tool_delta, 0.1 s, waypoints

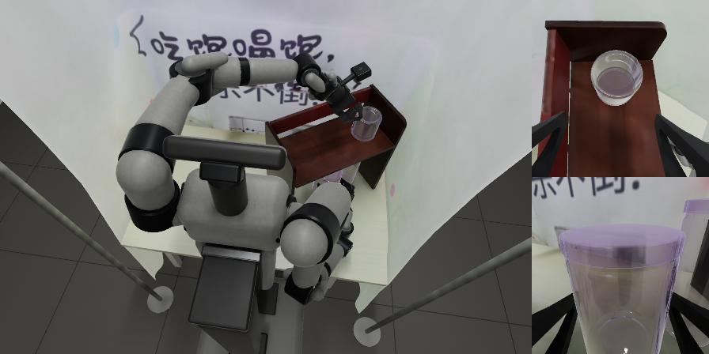R 238 1019 633, -29 0 96, 96 1 29, 84. L 256 699 701, 66 72 20, 34 -5 -94, 89. Camera 1112, 0 84 54, 100 0 0

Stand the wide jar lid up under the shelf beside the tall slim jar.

R498500500500501500481 L500501501498500498501
